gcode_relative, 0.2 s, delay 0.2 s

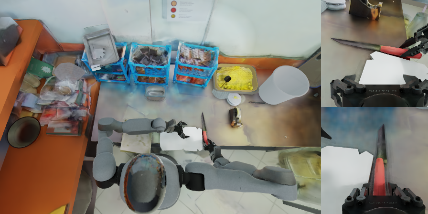R 247 -405 19, 66 8 -75, 12 -99 0, 38. L 312 -269 41, 2 -82 -58, -97 -16 19, 102. Camera 43 -44 1289, 35 1 -94, 3 -100 0

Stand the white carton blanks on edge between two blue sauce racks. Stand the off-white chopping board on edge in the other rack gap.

T1 G91 G1 X-7.7 Y-0.1 Z21.3 A0.6 B0.5 C0.1 S39.4
T2 G91 G1 X2.9 Y36.8 Z4.0 A-4.7 B3.8 C6.4 S95.8
